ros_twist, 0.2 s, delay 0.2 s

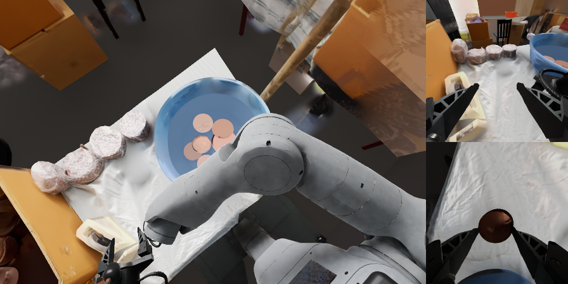R 303 143 41, 0 0 -100, 91 42 0, 70. L 354 296 168, 77 -24 -59, -29 -96 1, 82. Camera 268 23 831, 20 -17 -97, -65 -76 0

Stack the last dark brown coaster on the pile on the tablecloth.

right_twist: {linear: {x: 0.002, y: 0.002, z: 0.000}, angular: {x: 0.01, y: 0.00, z: -0.01}}
right_gripper: {position: 0.082}
left_twist: {linear: {x: 0.000, y: 0.000, z: 0.000}, angular: {x: 0.00, y: 0.00, z: 0.00}}
left_gripper: {position: 0.082}
